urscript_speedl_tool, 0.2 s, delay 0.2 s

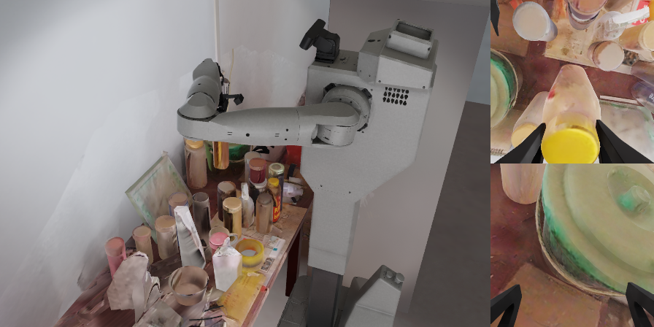R 41 1186 1897, -73 63 27, 3 -37 93, 90. L -95 962 1704, 17 99 -3, -21 0 -98, 42. Camera 1373, 0 56 83, 100 0 0

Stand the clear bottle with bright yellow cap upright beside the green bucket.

speedl(in_tool([0.000, 0.000, 0.000, 0.00, 0.00, 0.00]), a=5) # right
rq_move(2) # right
speedl(in_tool([-0.022, -0.081, 0.112, -0.03, -0.01, 0.05]), a=5) # left
rq_move(183) # left
